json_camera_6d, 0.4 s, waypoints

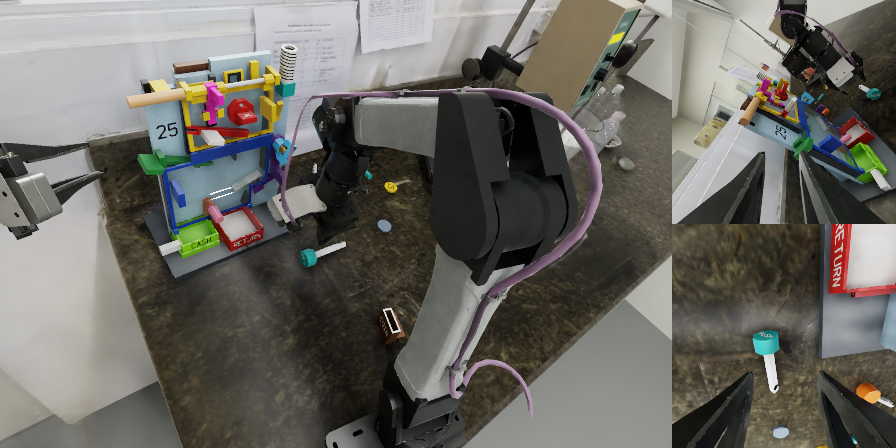R -38 6 679, -34 59 73, -48 -78 40, 52. L -287 -70 432, 71 -41 58, 20 90 40, 28. Camera 597, 20 -64 -74
{"right": {"position": [-0.038, 0.006, 0.679], "rotation": [-0.804, 0.214, -0.554, -0.484, -0.778, 0.402], "gripper": 0.052}, "left": {"position": [-0.287, -0.070, 0.432], "rotation": [0.680, 0.167, -0.713, 0.197, 0.896, 0.398], "gripper": 0.028}}

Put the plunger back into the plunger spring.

{"right": {"position": [-0.041, 0.032, 0.686], "rotation": [-0.778, 0.253, -0.575, -0.564, -0.685, 0.462], "gripper": 0.053}, "left": {"position": [-0.287, -0.070, 0.432], "rotation": [0.680, 0.167, -0.714, 0.197, 0.896, 0.398], "gripper": 0.028}}
